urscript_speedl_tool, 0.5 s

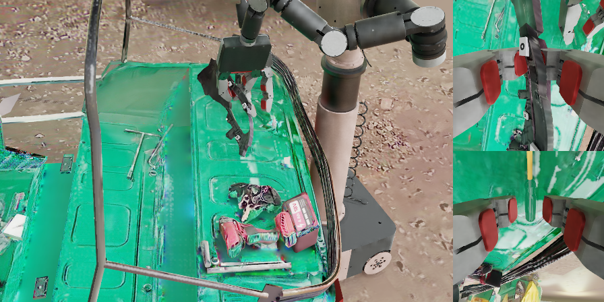R 113 1327 1743, 15 92 -36, 86 6 51, 45. L 15 1185 1636, -18 95 26, 96 11 24, 8. Camera 1344, 0 65 76, 100 0 0

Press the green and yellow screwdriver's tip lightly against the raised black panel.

speedl(in_tool([0.000, 0.000, 0.000, 0.00, 0.00, 0.00]), a=5) # right
rq_move(150) # right
speedl(in_tool([0.000, 0.000, 0.000, 0.00, 0.00, 0.00]), a=5) # left
rq_move(236) # left
